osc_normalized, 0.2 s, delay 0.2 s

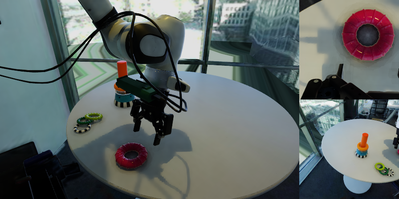R 463 -76 40, -32 -3 -95, -8 100 0, 88. Camera 203 -435 410, 54 70 -47, 78 -62 -2

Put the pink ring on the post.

[-0.045, -0.005, -0.018, -0.004, -0.006, -0.013, -1.00]
